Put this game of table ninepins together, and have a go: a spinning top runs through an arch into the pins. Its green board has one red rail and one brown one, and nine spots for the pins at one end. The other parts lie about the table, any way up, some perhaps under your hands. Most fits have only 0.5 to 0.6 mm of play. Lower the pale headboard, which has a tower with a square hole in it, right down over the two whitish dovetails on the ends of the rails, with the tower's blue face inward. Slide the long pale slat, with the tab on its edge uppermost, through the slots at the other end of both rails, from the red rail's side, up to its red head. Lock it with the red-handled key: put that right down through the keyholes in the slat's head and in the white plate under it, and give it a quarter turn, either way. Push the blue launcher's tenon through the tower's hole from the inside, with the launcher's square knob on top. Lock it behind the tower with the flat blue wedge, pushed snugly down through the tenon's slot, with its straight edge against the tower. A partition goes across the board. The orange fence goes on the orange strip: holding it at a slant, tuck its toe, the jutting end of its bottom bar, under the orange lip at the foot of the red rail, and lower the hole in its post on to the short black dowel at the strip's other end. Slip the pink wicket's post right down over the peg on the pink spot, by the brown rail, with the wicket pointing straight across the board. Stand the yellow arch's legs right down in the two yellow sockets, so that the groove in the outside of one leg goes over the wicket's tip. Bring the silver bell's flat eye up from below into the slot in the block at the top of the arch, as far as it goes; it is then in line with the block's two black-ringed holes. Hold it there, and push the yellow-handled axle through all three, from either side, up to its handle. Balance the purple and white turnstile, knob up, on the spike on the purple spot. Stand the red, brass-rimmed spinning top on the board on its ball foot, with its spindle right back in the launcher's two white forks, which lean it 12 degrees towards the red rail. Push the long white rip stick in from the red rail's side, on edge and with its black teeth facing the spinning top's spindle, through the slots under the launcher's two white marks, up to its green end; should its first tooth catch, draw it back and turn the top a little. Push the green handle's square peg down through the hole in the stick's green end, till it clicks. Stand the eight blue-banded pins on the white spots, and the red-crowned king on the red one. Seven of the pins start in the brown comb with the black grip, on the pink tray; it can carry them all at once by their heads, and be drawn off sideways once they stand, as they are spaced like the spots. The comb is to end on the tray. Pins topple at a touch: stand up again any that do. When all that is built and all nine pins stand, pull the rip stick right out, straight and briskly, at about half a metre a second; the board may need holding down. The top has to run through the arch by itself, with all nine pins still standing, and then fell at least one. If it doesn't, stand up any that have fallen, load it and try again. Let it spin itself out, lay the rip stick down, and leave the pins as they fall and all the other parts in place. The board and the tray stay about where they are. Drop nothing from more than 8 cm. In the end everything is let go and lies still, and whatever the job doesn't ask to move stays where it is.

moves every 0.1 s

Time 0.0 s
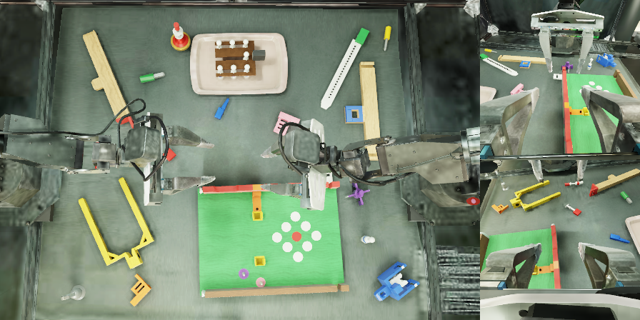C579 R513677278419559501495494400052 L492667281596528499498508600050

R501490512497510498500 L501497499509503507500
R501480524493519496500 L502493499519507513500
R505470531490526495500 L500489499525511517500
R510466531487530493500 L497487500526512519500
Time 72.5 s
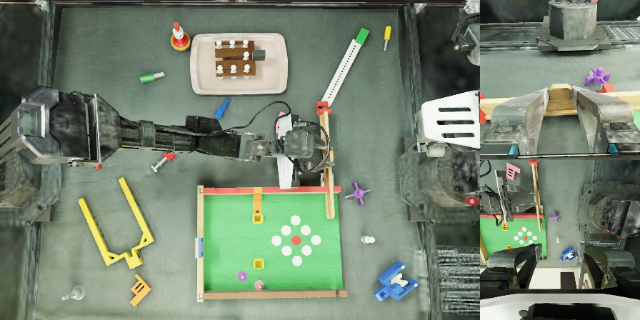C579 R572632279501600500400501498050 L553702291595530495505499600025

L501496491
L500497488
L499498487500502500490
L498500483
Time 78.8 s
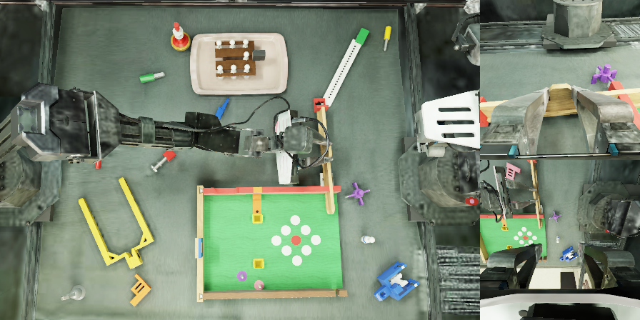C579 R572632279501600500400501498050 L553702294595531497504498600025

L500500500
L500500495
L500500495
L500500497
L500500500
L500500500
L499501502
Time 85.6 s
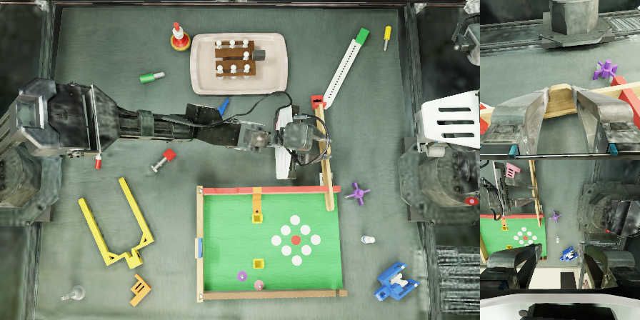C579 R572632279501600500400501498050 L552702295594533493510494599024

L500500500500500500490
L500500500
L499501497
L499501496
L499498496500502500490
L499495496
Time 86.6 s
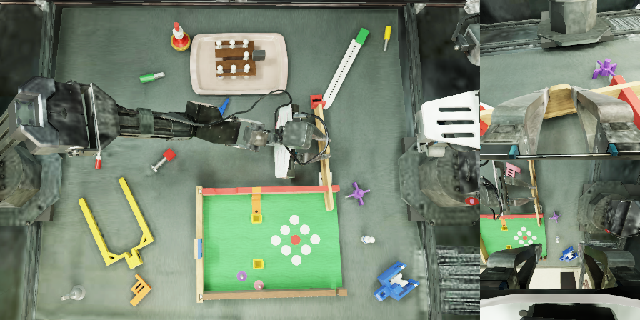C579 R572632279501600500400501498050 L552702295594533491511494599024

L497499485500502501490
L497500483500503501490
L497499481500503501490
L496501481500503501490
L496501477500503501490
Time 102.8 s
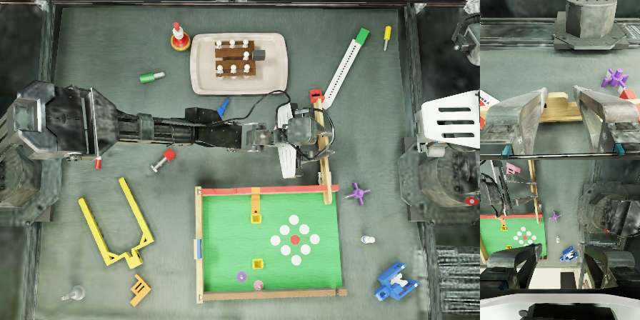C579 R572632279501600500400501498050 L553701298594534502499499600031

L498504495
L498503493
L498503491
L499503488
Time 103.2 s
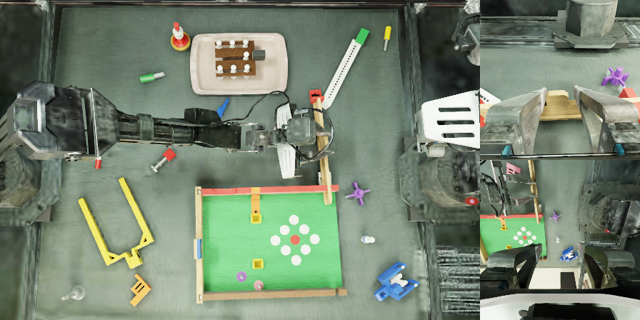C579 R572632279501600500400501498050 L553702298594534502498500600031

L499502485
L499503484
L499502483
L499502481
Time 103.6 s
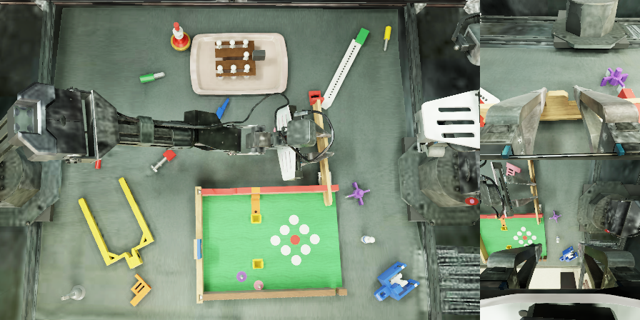C579 R572632279501600500400501498050 L553702297594534503497500600031

L499502479
L499501477
L499502474
L499501472500503501500
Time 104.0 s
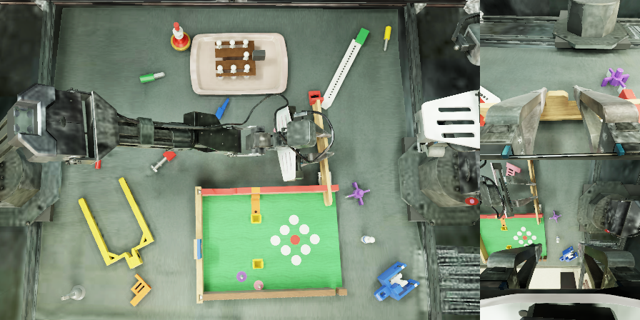C579 R572632279501600500400501498050 L553702297594534505495500600031

L499501470500503501500
L499501467499504501500
L500500500500500500500
hold
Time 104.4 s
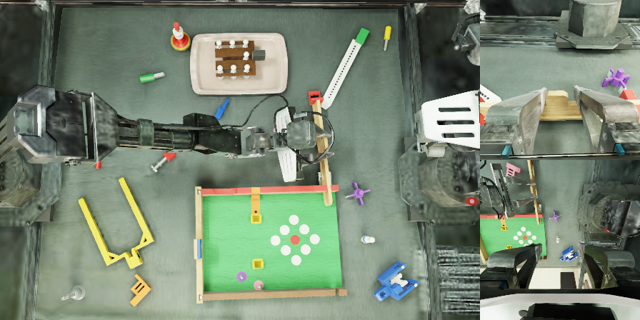C579 R572632279501600500400501498050 L553702297594534506494500600031

L500499497
L500500496
L500500498
R490511493500492498460 L497503499499499498500
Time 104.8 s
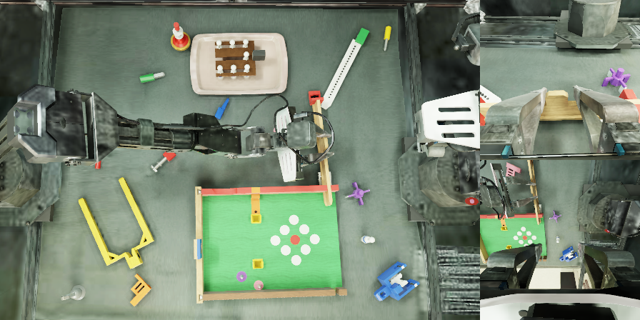C579 R572632279501600500400501498050 L553702297594534506494499600031

R480523486500484496460 L494506500498499496500
R469534474500473496463 L493503501498499494500
R465537467500468498483 L493502500499499493500
R467540461500466499500 L495502499499499496500
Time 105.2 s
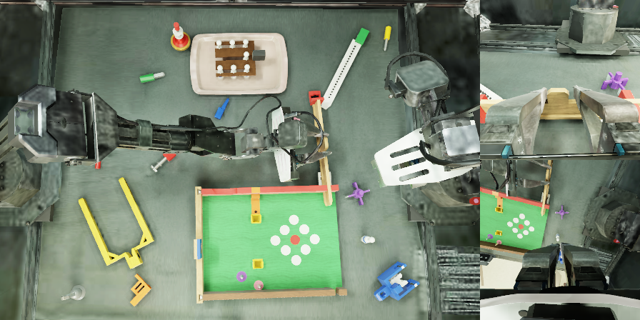C579 R562643270505600501406505466000 L551701297596526507493501600031

R470541459500466500500 L496505499
R476542456500466500500 L498505499
R480543455500466500500 L498504500
R486543453499467500500 L498505500
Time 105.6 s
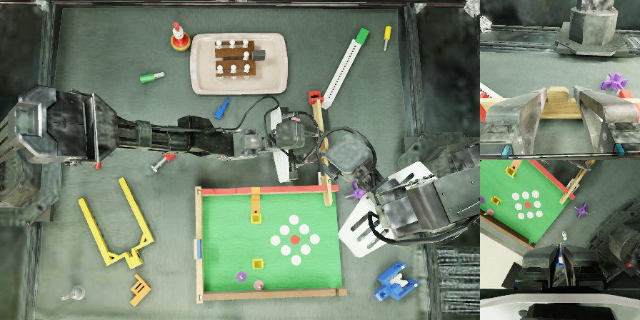C579 R553658255505600502428505431000 L551701297597525507493501600031

R490543453499467500500 L499504500
R496544453499468501500 L499504500
R501544452499468501500 L499504500
R506545454499469501500 L499503500
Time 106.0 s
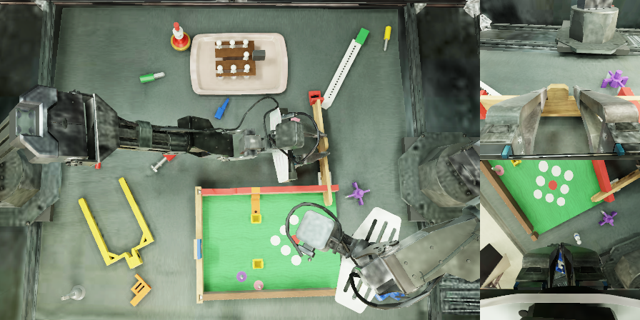C579 R552675238504600503461504408000 L550702297596525507493501600031

R509546456499469500500
R513545459499471501500
R516545462499473501500
R513541473499480501500
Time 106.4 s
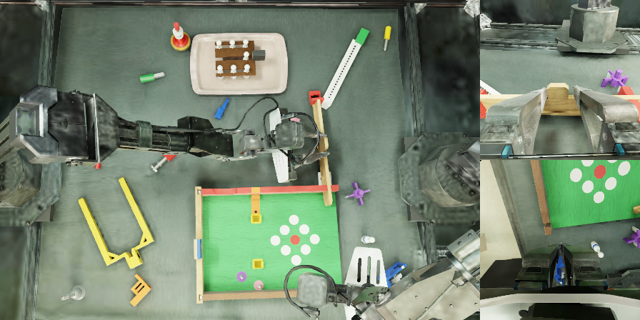C579 R556691225503600504495504400000 L550702297596526507493501600031

R510537483499486500500
R502525490498493502500
R497516491496496504500
R498506494497498503500
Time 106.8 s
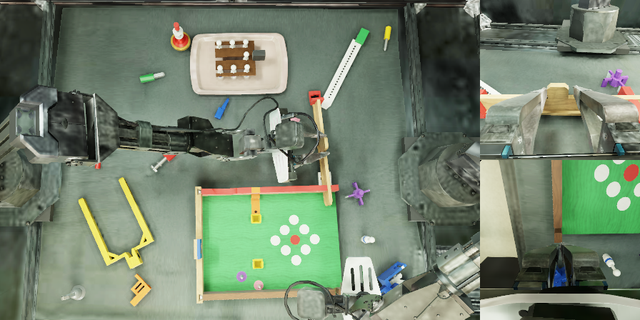C579 R556701221501600502503502400000 L550702297596526507493501600031

R500501497
R502498499
R502498499
R502497498
R502498499
R501497499
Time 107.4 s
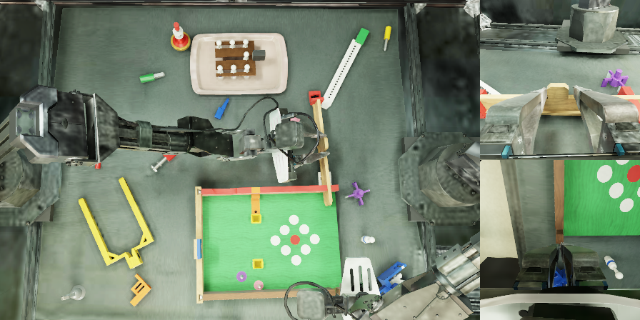C579 R556702221501600502504502400000 L550702297596526507493501600031

R500497499
R500497498
R500498500
hold
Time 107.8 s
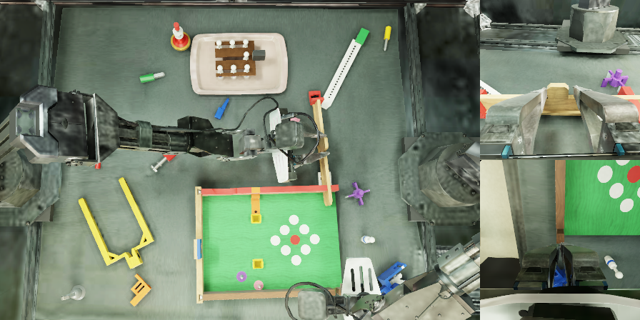C579 R557701221500600501504501400000 L550702297596526507493501600031

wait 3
R500502500
R500504501
R500505500
R500506500 L500500501
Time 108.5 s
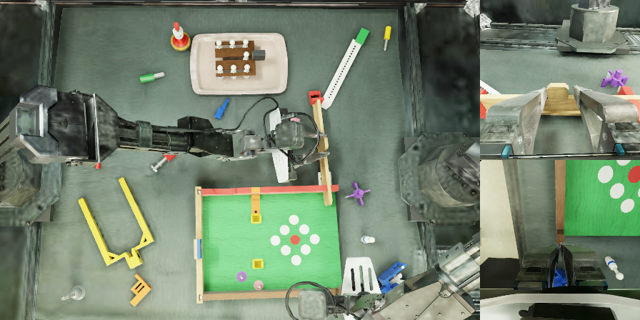C579 R557701221500600500504500400000 L550702297596526507493501600031

R500505500
R500506501
R500506501
R500506501 L501499502
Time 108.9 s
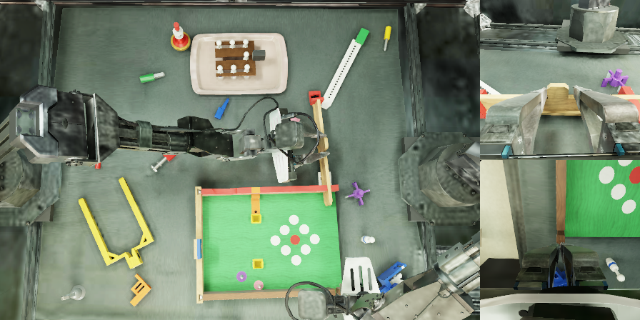C579 R556702220499600500504500400000 L550702297596526507493501600031

R501506501 L500500502
R501505502
R502506502
R502506502502500499500
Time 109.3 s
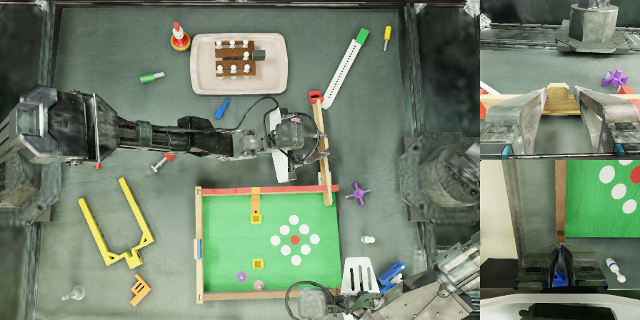C579 R556703221499600500504500400000 L550702297596526507493501600031

R502506502
R502505502
R502504502
R501504501
R502504502
R501504501
R501503501
R501504502
R501504502
R501504502
R501504502
R501505502
R501506502
R501506502
R501506501
R501505501
R501505501
R501505501
R501505501
R501505501
R501505501
R501505501
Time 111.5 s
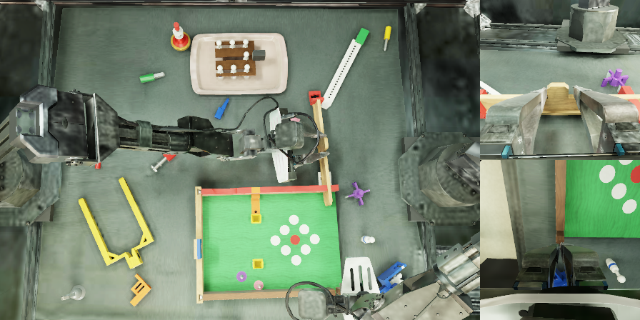C579 R557703221499600501505501400000 L550702297596526507493501600031

R501505501 L500499500500500500469
R501505501 L500499501500500500469
R501505501 L501499499500500500476
R501505501 L501499498500501500476
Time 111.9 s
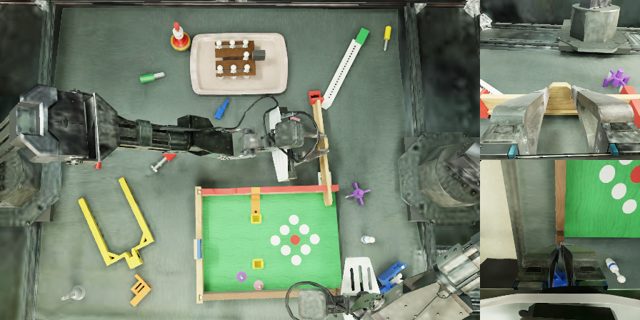C579 R557703221499600501505501400000 L550702298596526507493501600025

R501505501 L501498499500501499476
R501505502
R501505501
R501506501
R501505501
R501505501
R501505501
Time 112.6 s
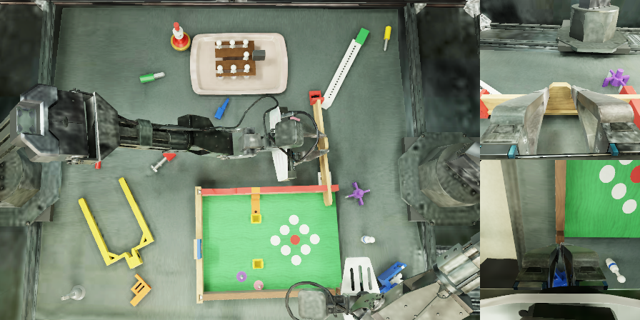C579 R557703221499600501505501400000 L550702298597525506493501600025

R501505501
R501505501
R501505501
R501505501
R501505501
R501505501
R501505501
R501505501
R501505501
R501505501
R501505501
R501505501
R501505501
R501505501
R501505501 L501499499
R501505501
R501505501
R501505501
R501506501
R501505501
R501505502
R501505501
R501505502
R501505501
R501505501 L501500500500501501490
R501505501
R501505501
R501505501
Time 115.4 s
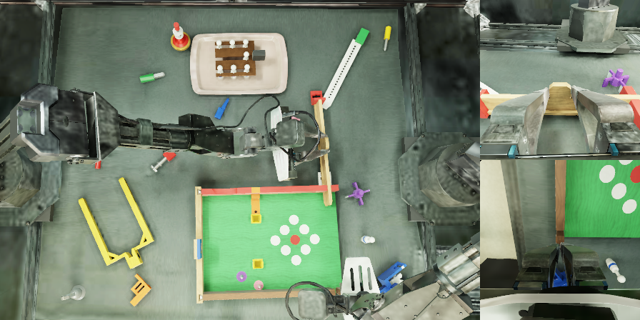C579 R557703221499600501505501400000 L551702298596526506494501600025

R501505501
R501505501
R501505501
R501505501
R501505501
R501505501
R501505501
R501505501
R501505501 L500501500
R501505501
R501505501
R501505501
R501505501
R501505501
R501505501
R501505501
R501505501 L500501499500501500490
R501505501
R501505501
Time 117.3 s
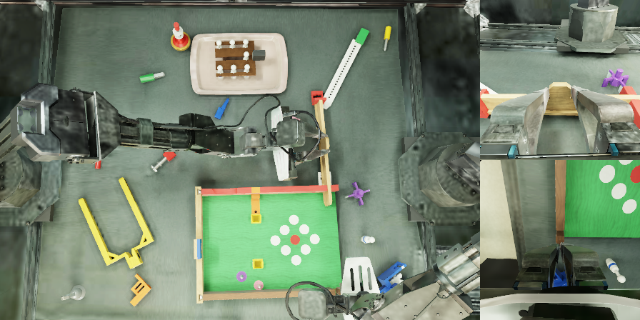C579 R557703221499600501504501400000 L551702298596526505495501600025

R501505501
R501505501
R501505501
R501505501
R501505501
R501505501
R501505501 L500500500
R501505501
R501505501
R501505501
R501505501
R501505501
R501505501
R501505501
R501505501
R501505501 L501500500500501500490
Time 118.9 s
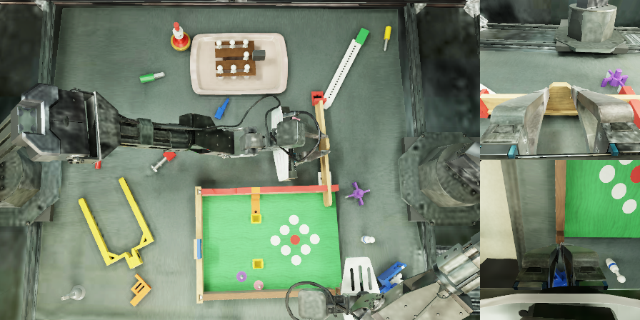C579 R557703221499600501504501400000 L551702298596526505495501600025

R501505501 L501500500
R501505501
R501505501 L500500503
R501505501 L500500503
R501505501 L500500503
R501505501 L500501502
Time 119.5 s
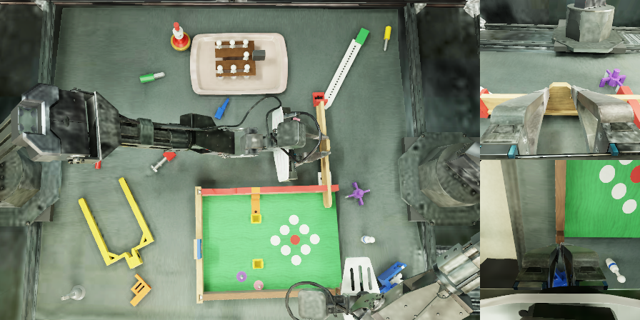C579 R557703221499600501504501400000 L551702297597526503496501600025

R501505501 L500501502
R501505501 L500501502
R501505501 L500500502
R501505501 L500500502
R501505501
R501505501
R501505501
R501505501
R501505501
R501505501
R501505501
R501505501
R501505501
R501505501
R501505501
R501505501
R501505501
R502505501
R501505501
R501505501
R501505501
R501505501 L500501501500501500490
R501505501
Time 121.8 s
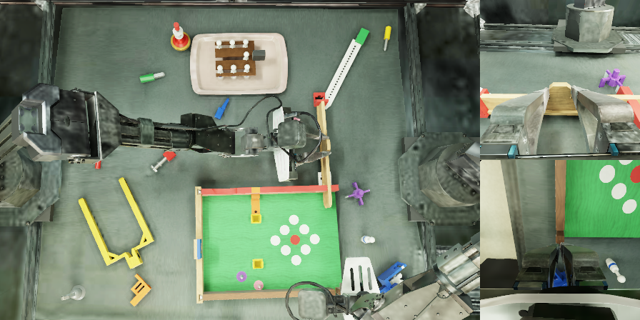C579 R557703221499600501504501400000 L552702297597526503497501600025

R501505501
R501505501 L500501502
R501505501
R502506502
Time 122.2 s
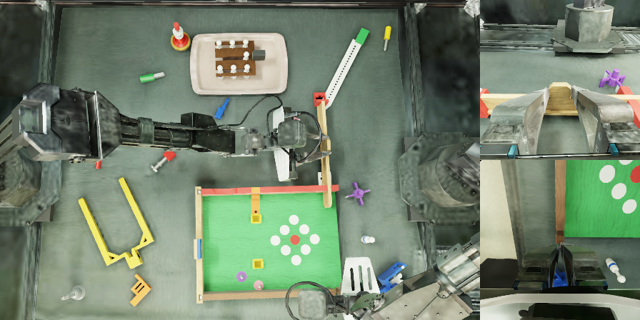C579 R557703221499600501504501400000 L552702297597526502497501600025

R501505501
R501505501
R501505501
R501505501
R501505501
R501505501
R501505501
R501505501
R501505501
R501505501
R501505501
R501505501 L500501500
R501505501
R501505501 L500500501500501500490
R501505501
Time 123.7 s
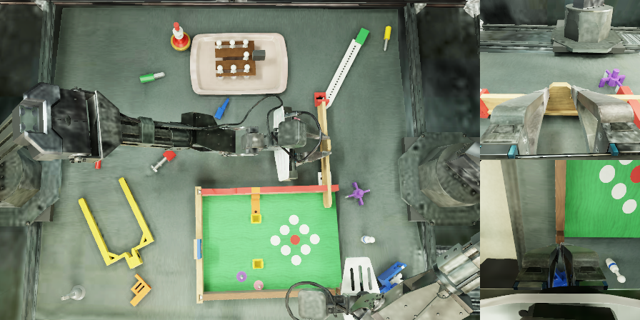C579 R557703221499600501504501400000 L552702297597526502498501600025

R501505501
R501505501
R501505501
R501505501
R501505501
R501505501
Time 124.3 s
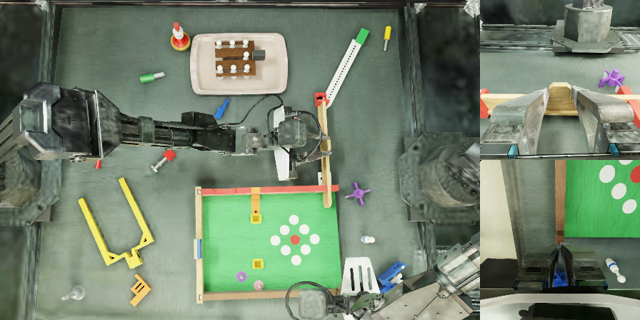C579 R557703221499600501504501400000 L552702297597526501498501600025

R501505501
R501505501
R501505501 L499499497
R501505501 L499498494
R501505501 L498497493
R501505501 L498495489
R501505501 L497494488
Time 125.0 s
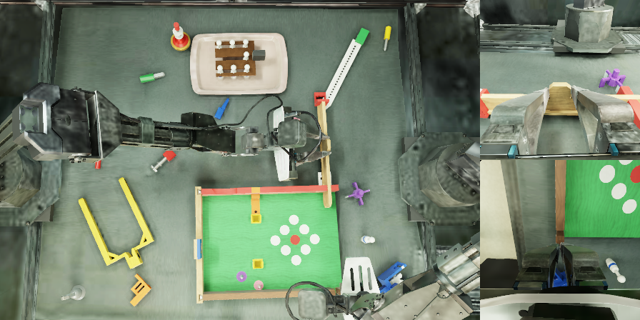C579 R557703221499600501504501400000 L552702297597526502497501600025

R501505501 L498494485
R501505501 L498495482
R501505501 L498496482
R501505501 L499494478500503500490
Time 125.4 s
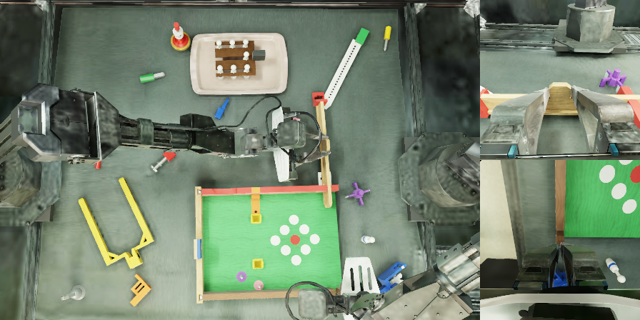C579 R557703221499600501504501400000 L551702297597526504496501600025

R501505501 L499495476500503500490
R501505501 L499495476500503500490
R501505501 L499495473500504500490
R501505501 L499494470500504500490
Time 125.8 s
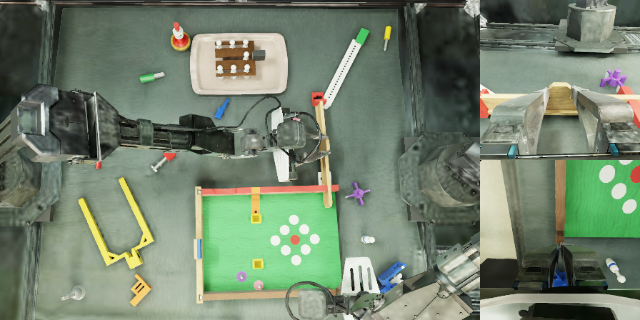C579 R557703221499600501504501400000 L551702297596526505495501600025

R501505501 L499496469500504500490
R501505501 L500496466500504500490
R501505501 L500495464500505500490
R501505501 L500495462500505500490
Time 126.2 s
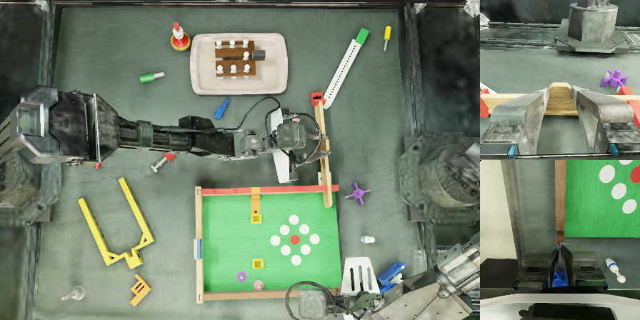C579 R557703221499600501504501400000 L551702297596526506493501600025

R501505501 L500495460500506499490
R501505501 L500496457500506499490
R501505501 L500495457500506499490
R501505501 L500495453500507500490
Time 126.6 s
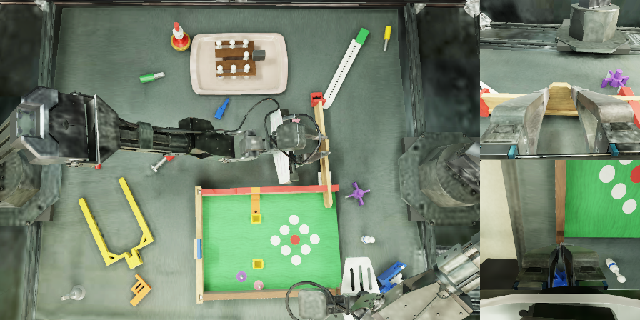C579 R557703221499600501504501400000 L551702297596526508492501600025

R501505501 L500495451500507500490
R501505501 L500496450500507500490
R501505501 L500496447500508499490
R501505501 L500496444500508499490
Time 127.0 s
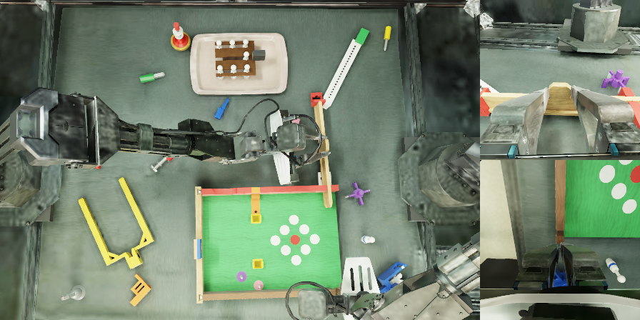C579 R557703221499600501504501400000 L551702297596526509491501600025

R501505501 L500495442500509499490
R501505501 L500497450499508500490
R501505501 L501500466500505500490
R501505501 L501503474500503500490
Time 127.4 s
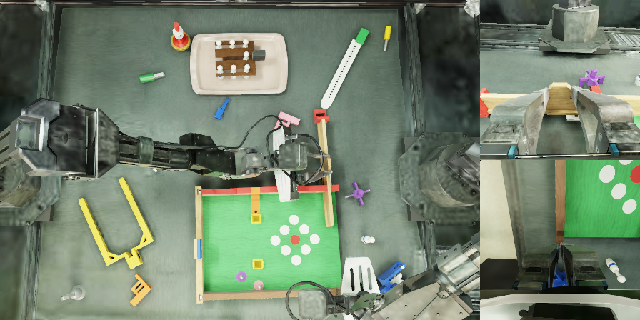C579 R557703221499600501504501400000 L552702287597526504495502600025

R501505501 L502502473500504500490
R501506501 L501502471500504500490
R501505501 L500500500500500500490
R501505501 L500500500
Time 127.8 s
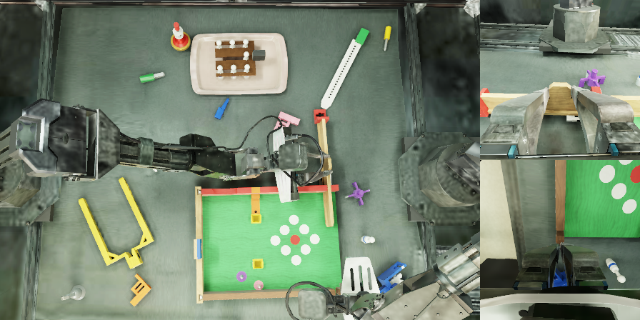C579 R557703221499600501504501400000 L552702287597526505495502600025

R501505501 L500501497
R501505501 L500501496
R501505501 L500501497
R501505501 L500501496
R501505501 L500501496
R501505501 L498498496
R501505501 L495497497500502500490
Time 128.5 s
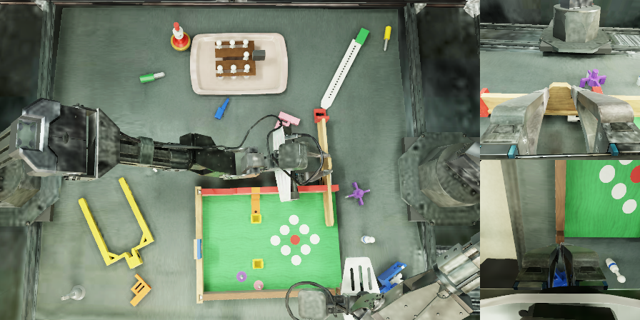C579 R557703221499600501504501400000 L552702287597526504495502600025

R501505501 L495495497
R501505501 L495496493501503500490
R501505501 L495496491
R501505501 L496496488500503500490
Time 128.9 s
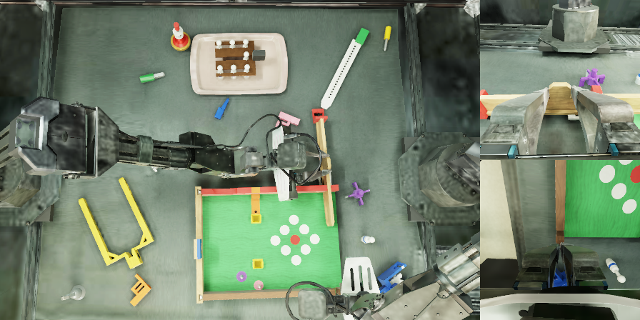C579 R557703221499600501504501400000 L551702287597526503496502600025

R501505501 L496496485500503500490
R501505501 L496497484500503500490
R502506502 L496497482
R501505501 L496496479
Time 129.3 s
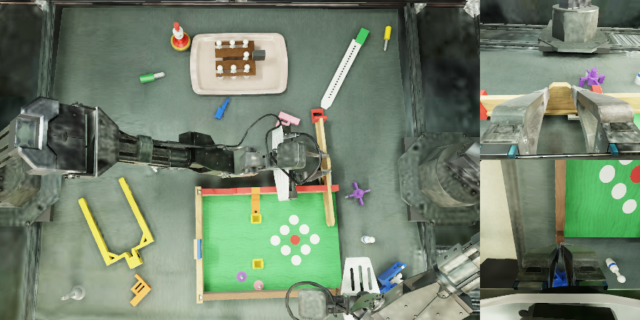C579 R557703221499600501504501400000 L551702287597525503496502600025

R501505501 L496496479
R501505501 L496497475500503500490
R501505501 L497496472501504500490
R501505501 L497496472501504500490
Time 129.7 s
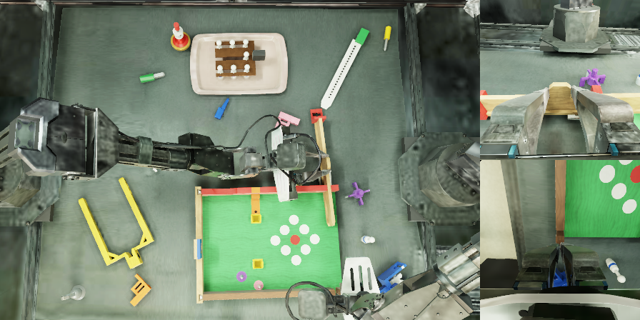C579 R557703221499600501504501400000 L551702287597525505495502600025

R501505501 L498494470500504500490
R501505501 L499492468500505499490
R501505501 L500491466500505499490
R501505501 L502488465500505498490
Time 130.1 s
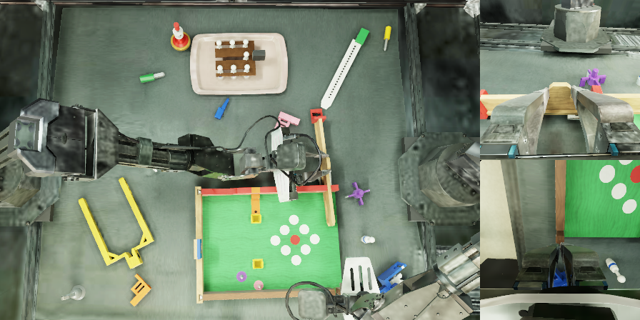C579 R557703221499600501504501400000 L551702287597526506494502600025

R501505501 L501489465500505498490
R501505501 L501491463500506499490
R501505501 L501494462501506499490
R502505501 L500497462501506499490
